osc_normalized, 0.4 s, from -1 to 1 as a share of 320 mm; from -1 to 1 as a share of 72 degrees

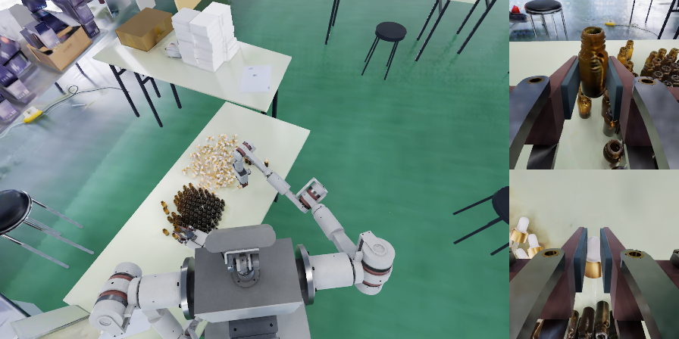R 557 -7 81, 11 -2 -99, -89 -45 -9, 11. L 320 309 133, 57 74 -35, 79 -61 1, 21. Camera -156 -25 1334, 54 -4 -84, -11 -99 -2

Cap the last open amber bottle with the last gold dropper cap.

[-0.002, -0.005, 0.001, -0.087, 0.020, 0.649, 0.93, 0.000, 0.000, 0.000, 0.000, 0.000, 0.000, 0.62]
